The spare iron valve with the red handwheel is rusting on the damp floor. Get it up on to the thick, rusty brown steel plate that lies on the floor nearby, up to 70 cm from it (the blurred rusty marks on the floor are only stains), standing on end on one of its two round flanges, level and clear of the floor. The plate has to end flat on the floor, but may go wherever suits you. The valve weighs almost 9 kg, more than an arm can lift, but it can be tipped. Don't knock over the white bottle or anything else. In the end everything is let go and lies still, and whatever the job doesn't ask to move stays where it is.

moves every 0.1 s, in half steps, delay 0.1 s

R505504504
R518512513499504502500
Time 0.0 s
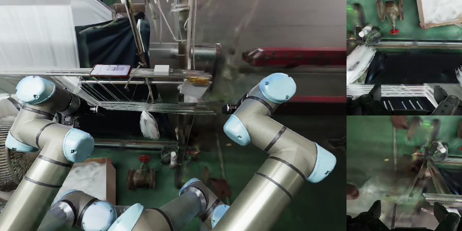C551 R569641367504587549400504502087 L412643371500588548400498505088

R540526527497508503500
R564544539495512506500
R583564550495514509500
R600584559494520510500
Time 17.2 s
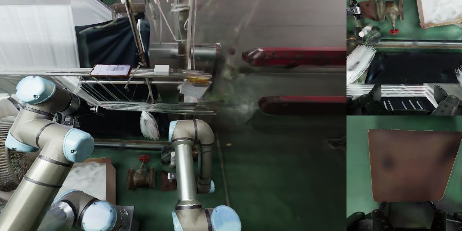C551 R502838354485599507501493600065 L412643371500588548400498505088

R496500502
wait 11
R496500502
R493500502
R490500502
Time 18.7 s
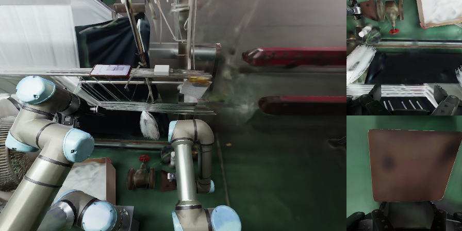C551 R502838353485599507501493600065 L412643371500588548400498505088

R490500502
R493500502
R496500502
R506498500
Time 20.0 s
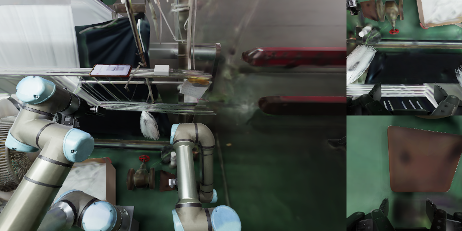C551 R504833347485597517497482598065 L412643371500588548400498505088

R495484472511494493500
R496486470510494495500
R497490479507496495500
R490492484504496495500
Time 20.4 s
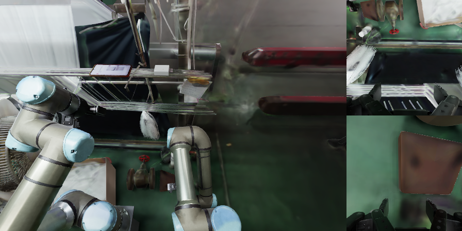C551 R503830341488597523492476597065 L412643371500588548400498505088

R482490487502494494500
R475486486502492491500
R475484489502492491500
R475484489502492491500
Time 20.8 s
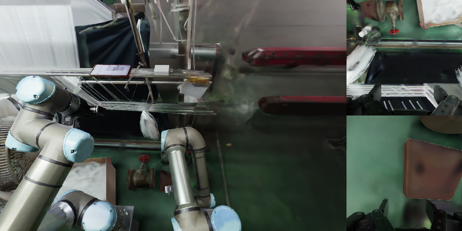C551 R500829339491597524487475596065 L412643371500588548400498505088

R476486488502492491500
R475486486502494491500
R481490492501496493500
R481488492500494494500
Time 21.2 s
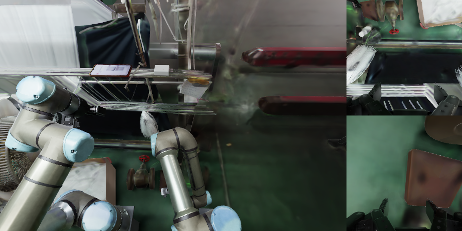C551 R495826337495597525481475595065 L412643371500588548400498505088

R480486493500492494500
R475482489501492493500
R475482492501492493500
R477482490501492493500
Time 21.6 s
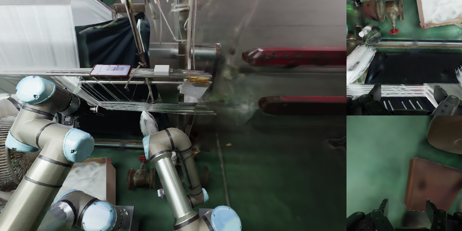C551 R491823335498597524476476594065 L412643371500588548400498505088

R475482492501492493500
R475484489501492493500
R480488493500494494500
R481486494500492494500
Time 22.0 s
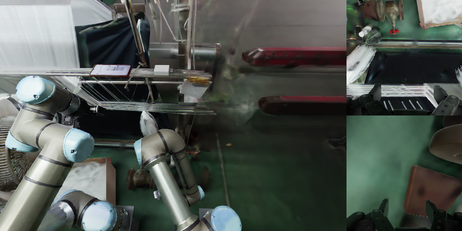C551 R486820333501597524470477593065 L412643371500588548400498505088

R481482494501492496500
R478478492501490496500
R479478490500490494500
R478478492500488494500
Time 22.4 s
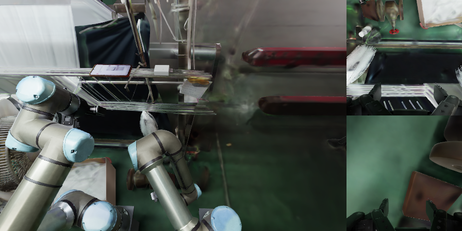C551 R483817332502597524465478591065 L412643371500588548400498505088

R479478490500488494500
R479478490501490496500
R485484493501494496500
R484484494500492497493
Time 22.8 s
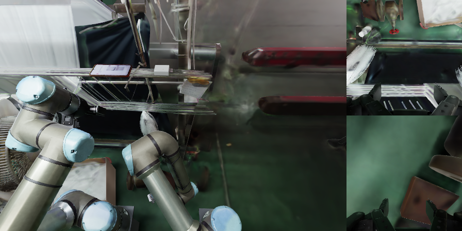C551 R479813330503597525458479588065 L412643371500588548400498505088

R483482496498490496493
R477476496498486496494
R477476493498488496500
R477476496500488497500
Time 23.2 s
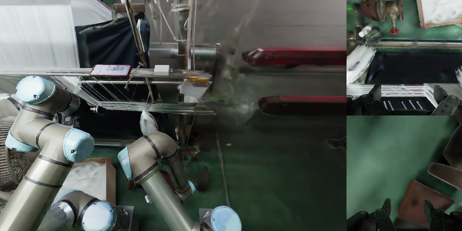C551 R476810329504597524452481586058 L412643371500588548400498505088

R475476495500488497500
R481482497500488497500
R480484499498488496500
R479484503497488497500
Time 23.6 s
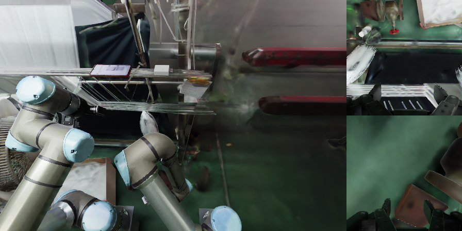C551 R472806328504597523445483582058 L412643371500588548400498505088

R472480505497488497500
R472480505497488497500
R470480504498486496500
R472480505498486496500
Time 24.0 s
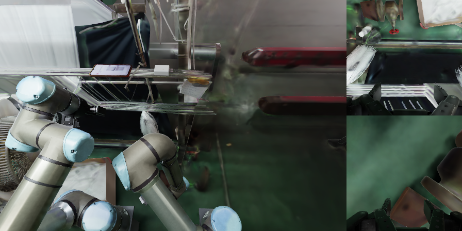C551 R468803328505598522439486578058 L412643371500588548400498505088

R471484507495486496494
R470486511495488496494
R470488511495488496494
R470486511497488497500
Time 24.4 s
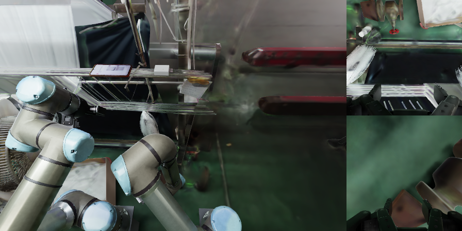C551 R463800329506598519432490573053 L412643371500588548400498505088

R471488512495488496500
R468488512495488496500
R475490510497490497500
R477492512497490497500
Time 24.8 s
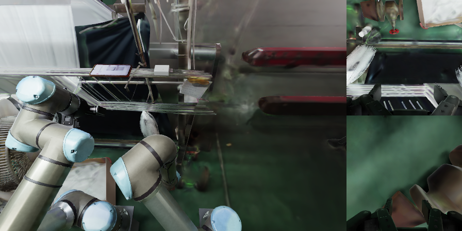C551 R457797331507598517426494567052 L412643371500588548400498505088

R475494513497490497500
R470492516497488497500
R469492515497488497500
R469492515495488496500
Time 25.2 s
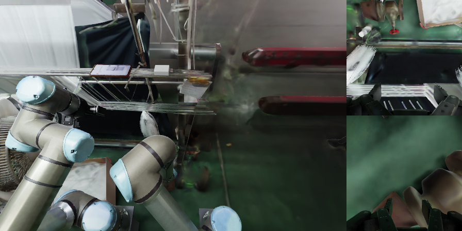C551 R454796333508598516422496563052 L412643371500588548400498505088

R469494515497490495500
R471494515497490497500
R473494516497490497494
R472494518497488497494
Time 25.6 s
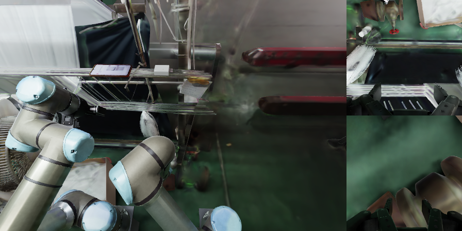C551 R448795335509599514418500558052 L412643371500588548400498505088

R470496519498490496494
R470496516498488496500
R470498516497490495500
R471498515495488496500
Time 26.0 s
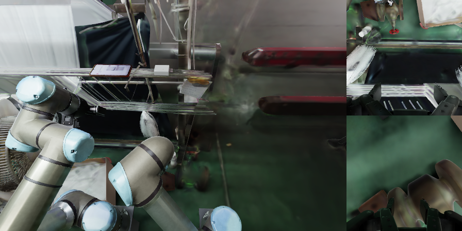C551 R443794338511599513415503552046 L412643371500588548400498505088

R472500518497490497500
R473500516497488497500
R470502516498488496500
R471502515498486496500
